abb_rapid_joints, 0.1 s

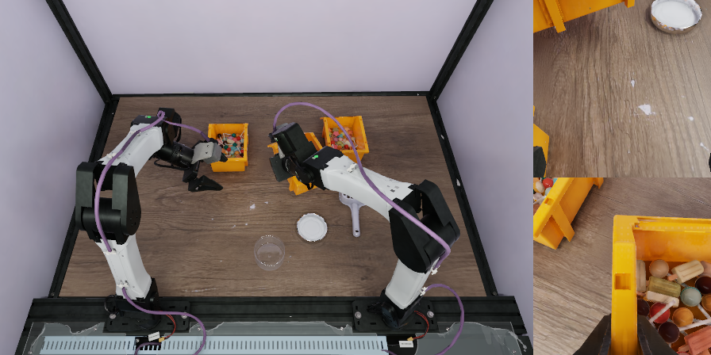R joints 39 100 74 -23 10 9, 381 -33 132, 59 26 -76, 43 -90 3, 9. L joints -6 110 84 -63 53 88, 343 134 133, -7 -80 -60, -100 7 2, 87. Camera -169 5 945, 52 0 -85, 0 -100 -1
T_ROB_R: MoveAbsJ [38.7,99.7,73.6,-23.4,10.0,9.4], vmax, fine, tool0;
T_ROB_R: g_MoveTo 9.4;
T_ROB_L: MoveAbsJ [-6.4,110.2,83.9,-63.0,53.2,88.0], vmax, fine, tool0;
T_ROB_L: g_MoveTo 86.9;

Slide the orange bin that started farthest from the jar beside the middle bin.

T_ROB_R: MoveAbsJ [39.4,118.0,94.0,-27.7,18.8,20.8], vmax, fine, tool0;
T_ROB_R: g_MoveTo 0.0;
T_ROB_L: MoveAbsJ [-10.6,99.3,63.6,-58.7,63.0,94.2], vmax, fine, tool0;
T_ROB_L: g_MoveTo 87.6;
